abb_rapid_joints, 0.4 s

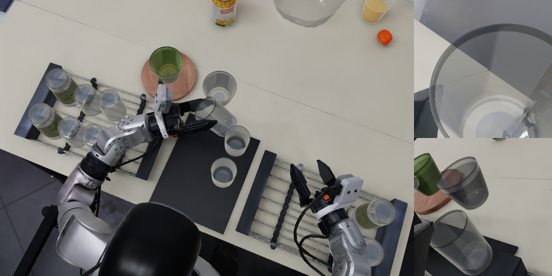R joints -2 -58 -18 -14 81 40 27, 306 -185 166, 72 67 -18, 53 -70 -47, 70. L joints -24 34 -6 -8 -66 28 -31, 337 46 180, 53 -83 15, -79 -42 46, 58. Camera 41 -69 1020, 27 11 -95, 38 -93 0
T_ROB_R: MoveAbsJ [-2.1,-58.3,-18.5,-14.3,81.2,40.0,26.8], vmax, fine, tool0;
T_ROB_R: g_MoveTo 70.0;
T_ROB_L: MoveAbsJ [-24.3,34.2,-5.8,-8.1,-65.9,27.8,-30.7], vmax, fine, tool0;
T_ROB_L: g_MoveTo 58.2;

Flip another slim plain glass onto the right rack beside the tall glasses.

T_ROB_R: MoveAbsJ [-16.8,-53.7,-10.7,-10.1,91.4,44.4,30.3], vmax, fine, tool0;
T_ROB_R: g_MoveTo 70.7;
T_ROB_L: MoveAbsJ [-23.1,21.5,-4.2,-12.8,-74.7,23.7,-25.7], vmax, fine, tool0;
T_ROB_L: g_MoveTo 17.9;
